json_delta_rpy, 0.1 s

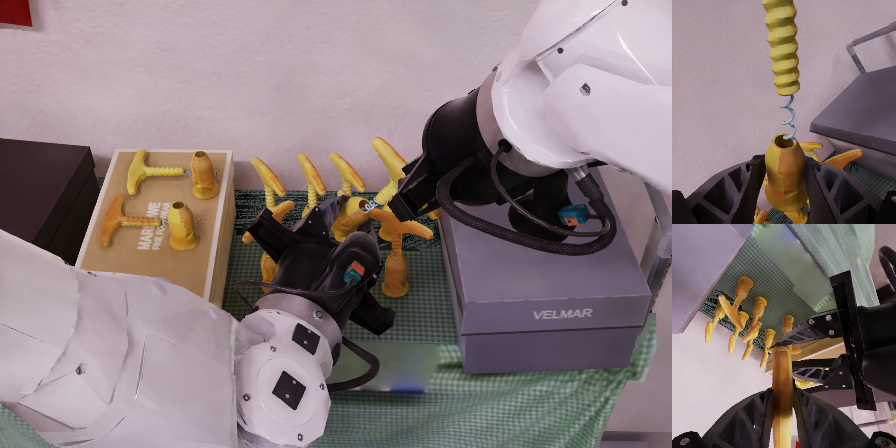R 512 -32 294, 47 41 -78, -72 69 -8, 13. L 562 13 203, 95 -29 -11, -30 -76 -58, 28. Camera 14 5 728, 71 3 -70, 3 -100 -2

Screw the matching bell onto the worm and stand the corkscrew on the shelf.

{"right": {"position": {"x": 3.6, "y": 1.5, "z": -4.8}, "rotation": {"roll": 0.2, "pitch": -0.5, "yaw": -0.1}, "grip": 0.00}, "left": {"grip": 0.00}}
